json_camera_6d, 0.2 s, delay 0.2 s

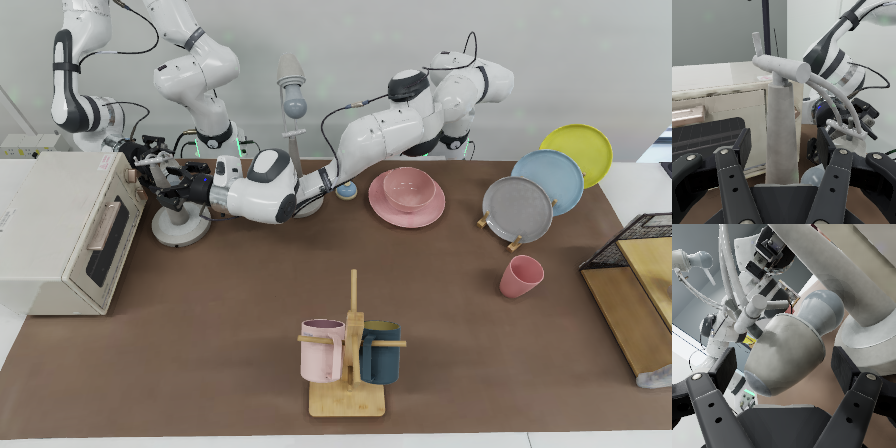R -460 -154 1068, 90 32 -30, -24 93 27, 87. L -426 -108 935, -93 -21 30, 35 -75 56, 64. Camera 887, 3 -59 -81
{"right": {"position": [-0.460, -0.154, 1.068], "rotation": [-0.369, 0.173, -0.913, -0.237, 0.933, 0.272], "gripper": 0.087}, "left": {"position": [-0.426, -0.108, 0.935], "rotation": [-0.101, -0.628, -0.772, 0.350, -0.749, 0.563], "gripper": 0.064}}

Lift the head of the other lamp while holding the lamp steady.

{"right": {"position": [-0.460, -0.153, 1.066], "rotation": [-0.377, 0.175, -0.910, -0.244, 0.929, 0.279], "gripper": 0.087}, "left": {"position": [-0.428, -0.106, 0.934], "rotation": [-0.110, -0.623, -0.774, 0.347, -0.754, 0.558], "gripper": 0.065}}
